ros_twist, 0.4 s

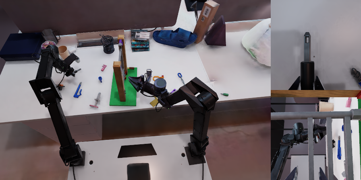R 372 8 135, 58 81 -1, -1 -1 -100, 23. L 518 378 50, 25 -23 -94, -74 -68 -3, 15. Camera -145 8 863, 52 -3 -85, -8 -100 -2

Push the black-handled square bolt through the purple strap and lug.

right_twist: {linear: {x: -0.207, y: -0.001, z: 0.029}, angular: {x: -0.17, y: 0.23, z: 0.42}}
right_gripper: {position: 0.024}
left_twist: {linear: {x: -0.069, y: -0.109, z: 0.149}, angular: {x: -0.07, y: -0.02, z: 0.11}}
left_gripper: {position: 0.000}
